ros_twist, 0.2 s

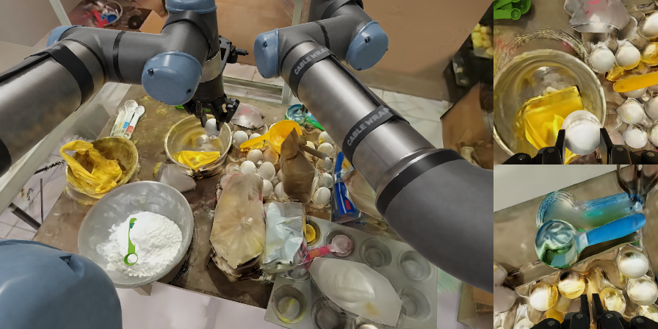R 763 -111 139, -1 0 -100, -44 -90 1, 8. L 650 121 179, 6 -1 -100, -23 -97 0, 35. Camera 158 2 741, 56 4 -83, 8 -100 0

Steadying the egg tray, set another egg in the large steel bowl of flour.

right_twist: {linear: {x: -0.045, y: 0.187, z: 0.017}, angular: {x: -0.03, y: 0.00, z: -1.26}}
right_gripper: {position: 0.048}
left_twist: {linear: {x: -0.265, y: 0.134, z: 0.001}, angular: {x: 0.00, y: 0.00, z: 0.00}}
left_gripper: {position: 0.000}
